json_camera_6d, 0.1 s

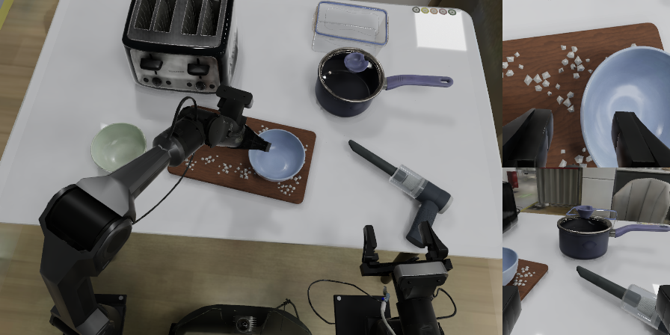R 272 118 714, -6 -86 51, 100 -7 1, 87. L -8 -69 866, 37 1 93, 86 38 -35, 37. Camera 873, 2 -40 -92
{"right": {"position": [0.272, 0.118, 0.714], "rotation": [-0.030, -0.513, -0.858, 0.998, -0.067, 0.005], "gripper": 0.087}, "left": {"position": [-0.008, -0.069, 0.866], "rotation": [0.352, -0.926, -0.134, 0.858, 0.377, -0.348], "gripper": 0.037}}

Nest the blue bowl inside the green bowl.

{"right": {"position": [0.272, 0.118, 0.714], "rotation": [-0.031, -0.513, -0.858, 0.998, -0.068, 0.004], "gripper": 0.087}, "left": {"position": [0.000, -0.067, 0.883], "rotation": [0.349, -0.928, -0.133, 0.856, 0.373, -0.359], "gripper": 0.032}}
